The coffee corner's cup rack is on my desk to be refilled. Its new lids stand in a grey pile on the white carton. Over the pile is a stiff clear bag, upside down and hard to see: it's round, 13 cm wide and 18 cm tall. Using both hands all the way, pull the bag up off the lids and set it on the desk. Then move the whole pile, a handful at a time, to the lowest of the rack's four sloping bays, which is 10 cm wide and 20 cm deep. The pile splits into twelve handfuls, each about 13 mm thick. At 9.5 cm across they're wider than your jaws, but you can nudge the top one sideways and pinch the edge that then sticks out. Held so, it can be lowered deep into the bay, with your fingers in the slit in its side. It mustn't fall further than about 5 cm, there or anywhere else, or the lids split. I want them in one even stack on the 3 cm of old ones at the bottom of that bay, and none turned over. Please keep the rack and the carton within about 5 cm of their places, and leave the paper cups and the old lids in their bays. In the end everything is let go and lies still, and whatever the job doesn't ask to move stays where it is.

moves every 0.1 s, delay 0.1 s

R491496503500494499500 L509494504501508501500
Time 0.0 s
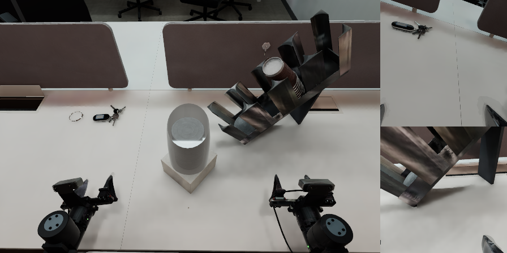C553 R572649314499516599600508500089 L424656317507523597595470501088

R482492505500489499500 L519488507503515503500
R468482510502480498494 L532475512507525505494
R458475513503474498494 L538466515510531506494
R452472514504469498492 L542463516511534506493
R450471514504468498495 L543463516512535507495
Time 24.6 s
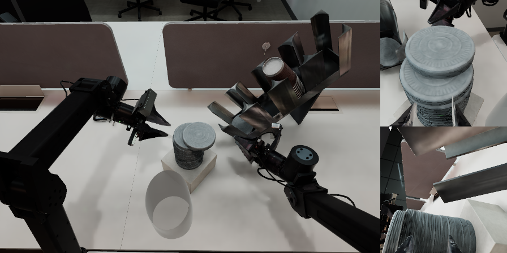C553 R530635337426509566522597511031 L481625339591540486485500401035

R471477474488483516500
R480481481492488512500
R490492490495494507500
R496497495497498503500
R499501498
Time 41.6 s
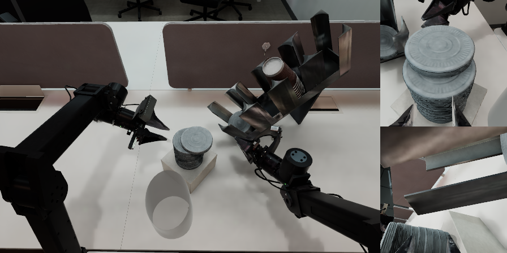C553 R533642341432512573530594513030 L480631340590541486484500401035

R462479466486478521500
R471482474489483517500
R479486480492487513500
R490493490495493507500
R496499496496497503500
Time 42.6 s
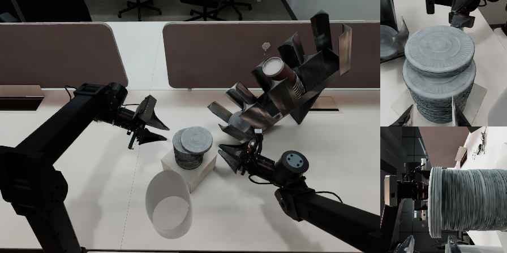C553 R518633328412500548500600500030 L480631340590541486484500401035

hold
hold
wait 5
R490500505
R481500510
R478497513
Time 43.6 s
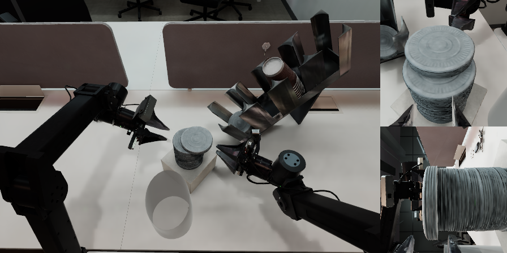C553 R515634329412501547500600498030 L480631340590541486484500401035

R479496514
R488496510502502500470
R497496505503502500470
R500497502502501500485
R500500501501500500489
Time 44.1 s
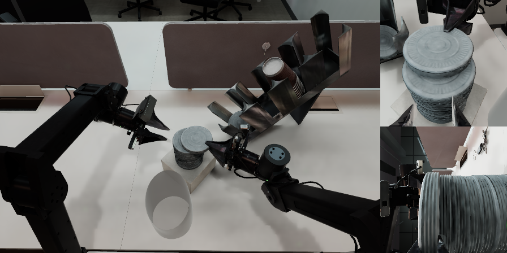C553 R509633333412501548500600499012 L480631340590541486484500401035

R500500501501500500489
R500500501501501500489
R504491499
R507482498501502499490
R511477499503505496490 L501504500
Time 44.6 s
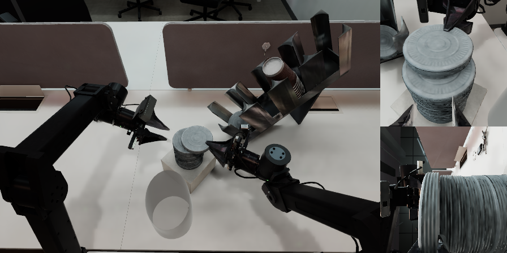C553 R509632332413501549500600499012 L480631340590541486484500401035

R513477502505509493490 L502508500
R517481507507515489490 L502510500
R520483510509519486490 L502510500
R523487511510522482490 L501506500
R525490511511524479490 L501502500
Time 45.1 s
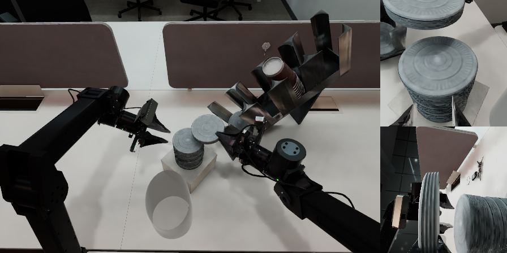C553 R517622334425507566516598508012 L480635340590541485484501401035

R524498511511524477490
R524504510511523476490
R518507517509519478490
R514507524508517481490
R505504537506512486490
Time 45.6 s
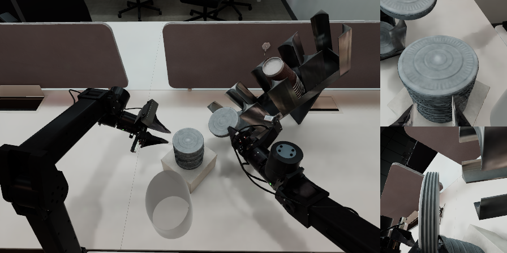C553 R526624340456518588553584510012 L481635340590541486484501401035

R498497548506509491490
R495494542505505496490
R495493531504502499490
R497492516504500501490
R498492506503500501490
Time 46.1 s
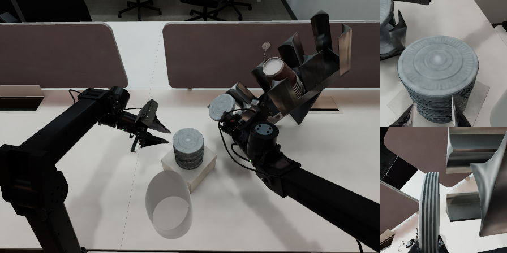C553 R525626357468519593564576506012 L481635340590541486484501401035

R499492502
R499494501
R499495501
R500495501
R500496501
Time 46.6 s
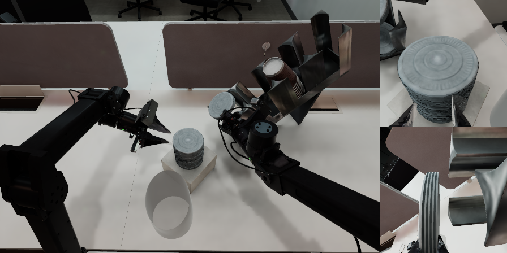C553 R525626358468518593564576507012 L481635340590541486484501401035

R499497500
R499497500
hold
hold
hold
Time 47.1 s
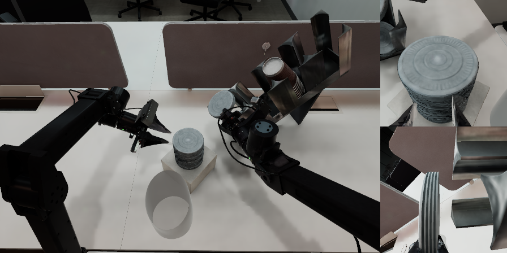C553 R525625358467517593564577508012 L481635340590541486484501401035

hold
R506508502 L506500499
R511516504 L513500498
R516527505 L518500498
R518531506 L518500499
R522535508 L516501500
R525538510 L515501500
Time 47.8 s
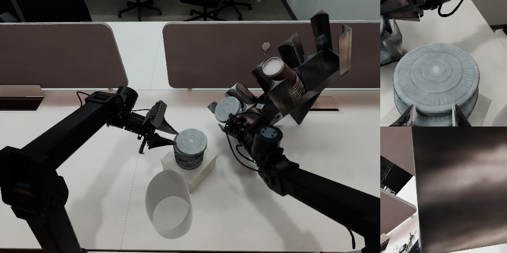C553 R532635361469518593564577507012 L488635338590540485483500401035

R526538510 L509501501
R525536510 L503501502
R519526507502498501490 L500501502
R513519504 L499502502
R505507502502498500514 L488501504
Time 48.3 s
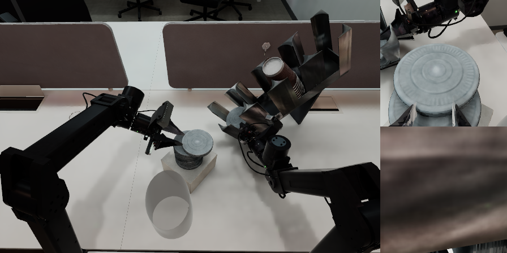C553 R544652366469518593563577507012 L491635338590540485483500401035

R501502500501498500513 L477501505
R499501498500499500510 L471500505
R499502498 L473501502
R503501489 L486500500
R506500480 L496499498
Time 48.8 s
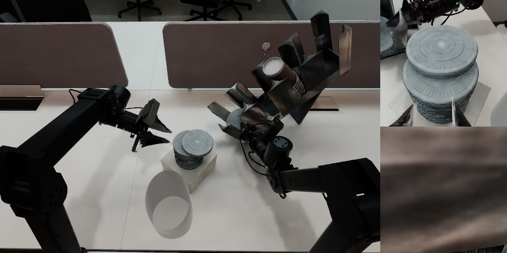C553 R545653365468516593563577508024 L480635340590542487485500401035

R507497477 L502499498
R507496478 L502499499
R504497482500498501500 L502499499
R501497485499497502500 L502499499
R496497487498496503500
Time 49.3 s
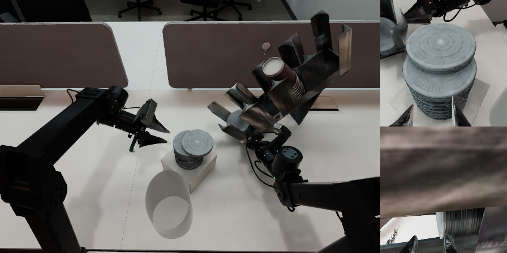C553 R548651356467516593563577509024 L480635340590542486485501401035

R493498488497495505500
R485498484494491509500
R479495480492487512500
R470491473489482517505
R465490468487478520505
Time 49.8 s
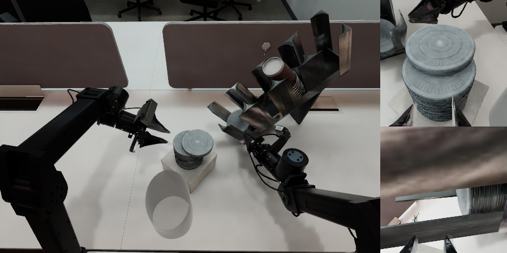C553 R543647349453515587551585513025 L480635340590541486484500401035

R462489466486477521505
R462488466485477521500
R463487466486477521500
R464486466486477521500
R472488473489482518500
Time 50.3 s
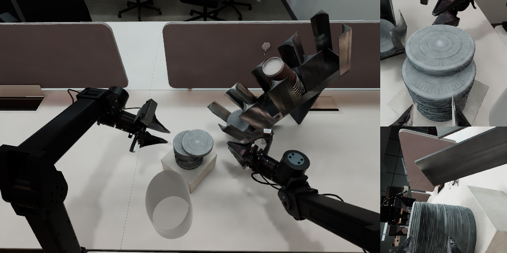C553 R525640335422508562516598508030 L480635340590541486484500401035

R479491479491486514500
R489496488494493508500
R496499495497497503500
R499502498
R500503499
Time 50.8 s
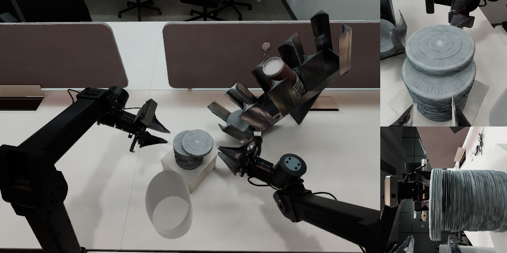C553 R518636328413500549500600501030 L480635340590541486484500401035

R500503499
R500503499
R500502499
hold
hold
hold
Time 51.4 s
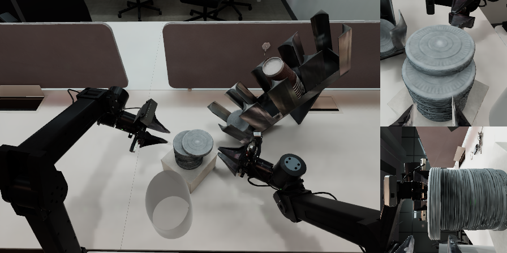C553 R518636328413500548500600500030 L480635340590541486484500401035

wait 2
R491500505
R482500510
R478499513
R479498514
R488497509501501500470
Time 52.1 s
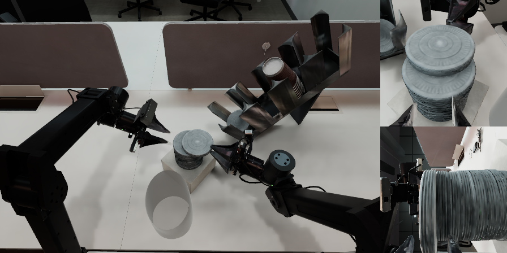C553 R511637331412501547500600498030 L480635340590541486484500401035

R496497504502501500470
R499498502501501500484
R499500501501501500489
R500500502501501500490
R500500501501501500490
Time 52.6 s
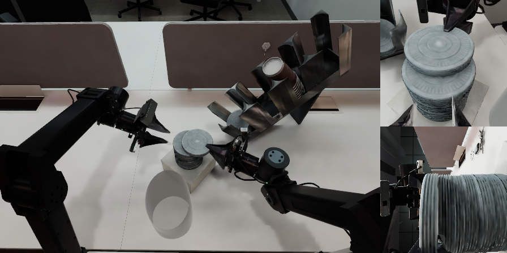C553 R509637332412501548500600499011 L480635340590541486484500401035

R504491499
R508482498501502499490
R511478499503505495490 L500503501500499501500
R512481501505508492490 L501507501
R515485505507514488490 L501510500
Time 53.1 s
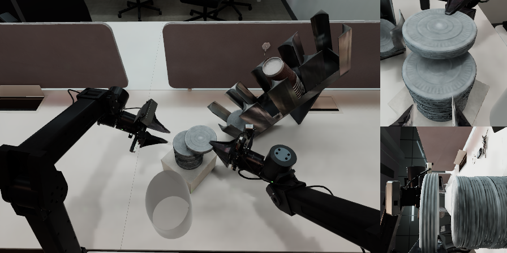C553 R512630332414502552503600502011 L480635340590541486484500401035

R518487508509518484490 L501510500
R521487510511521480490 L500506500
R523489511512523478490 L500502501
R524494511512524477490
R524498512511524477490
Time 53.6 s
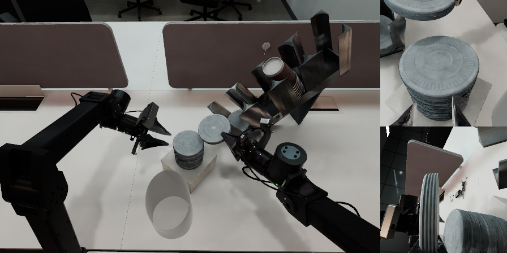C553 R521624335437513576533594512011 L481638340590541486485500401035

R519499519508520480490
R514498525507517483490
R504499538506512488490
R497498548505509492490
R495495542504505496490
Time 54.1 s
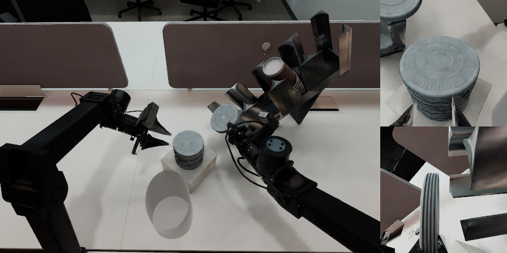C553 R526626347464519591561579508011 L481638340590541486485500401035

R495492531504502499490
R497492516503500501490
R498493506
R499493502
R499494501
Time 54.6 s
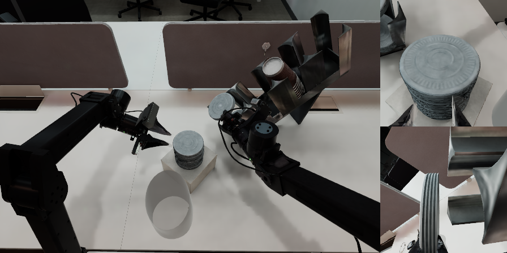C553 R525626358467519593564577507012 L481638340590541486485500401035

R499495501
R499495501
R499496501
R499497501
hold
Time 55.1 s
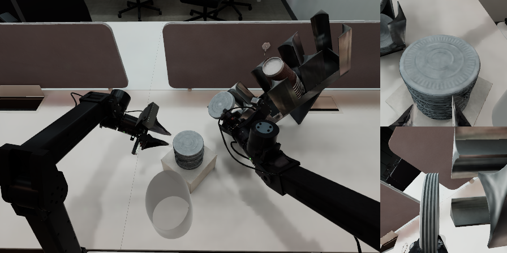C553 R525625358467517593563577508012 L481638340590541486485501401035

hold
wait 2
R505507502 L507501498
R510514504 L515500497
R515524505 L519500497
R517527506 L519499499
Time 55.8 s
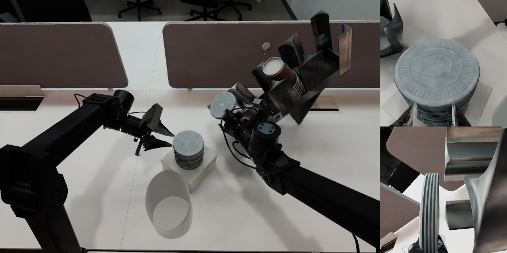C553 R528628359467517593563577508012 L484639339590541486484500401035

R521532508 L517500500
R524535509501500499490 L517500499
R525536509 L510500500
R523533509 L504499501
R517524507
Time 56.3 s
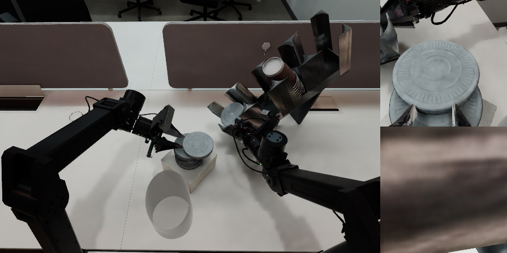C553 R539645364468518593563577507012 L492639337590542486484500401035

R512516504
R505507501502499499514 L488500503
R502503499501499499514 L477500505
R500501499500499499510 L472499505
R500502499 L474500502
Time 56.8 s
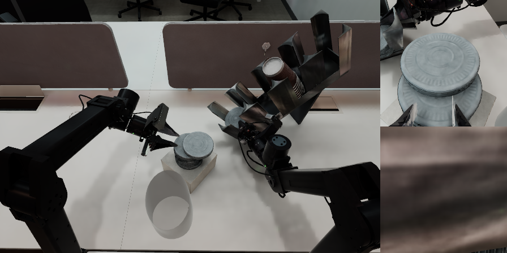C553 R543650366467516593563577509024 L486638339590543487486500401035

R504501490 L486499499
R507500481 L496498499
R508498477 L502498499
R507498477 L502499499
R504499481499499501500 L502499499
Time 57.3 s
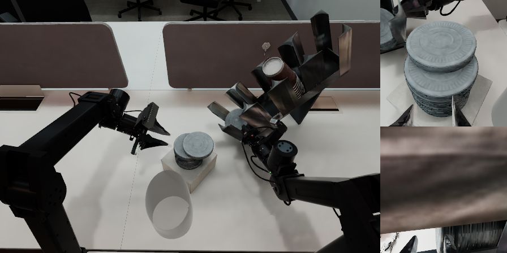C553 R546649359467516593563577509024 L480638340589543487486501401035

R502500485498498502500 L502499499
R497500487497497503500
R495500487496495504500
R487500484494491508500
R481499480492488512500
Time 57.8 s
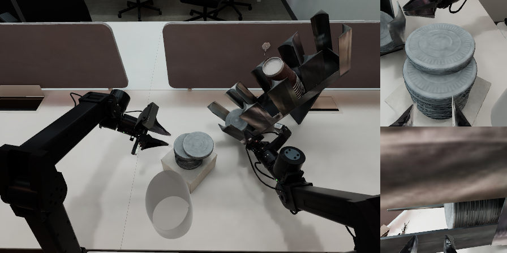C553 R545647352461516591559580511024 L480638340590542487485500401035

R473496474490483517505
R468495470488479520505
R466494468487478521505
R466494467486478521500
R466492467487478521500
